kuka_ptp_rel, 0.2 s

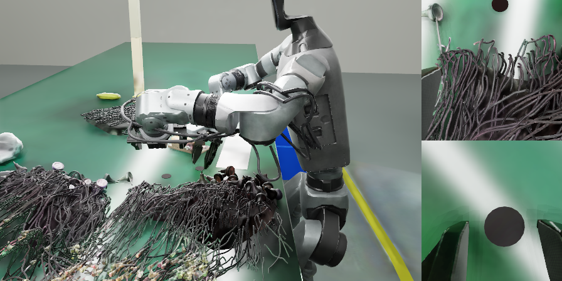R joints -64 -37 56 -9 79 66 -21, 249 -24 19, 25 33 -91, 81 -59 0, 39. L joints -47 81 -27 6 -40 20 -74, 287 185 152, 16 -70 -70, -97 -23 1, 82. Camera 32 901 468, 19 -91 -37, -98 -20 0

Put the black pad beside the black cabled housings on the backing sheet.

R: PTP_REL {A1 0.24, A2 0.17, A3 0.34, A4 0.22, A5 -0.60, A6 -0.41, A7 0.25}
R: GRIP(40.5)
